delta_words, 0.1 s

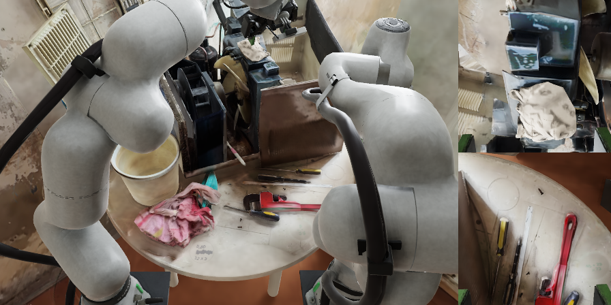R 345 787 726, 4 100 6, 16 5 -99, 91. L 104 634 938, -2 95 31, -92 10 -38, 90. Camera 1083, 0 77 64, 100 0 0

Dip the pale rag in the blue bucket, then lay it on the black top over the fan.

R right 0 L left 2 down 1 near 4 tipaway 0
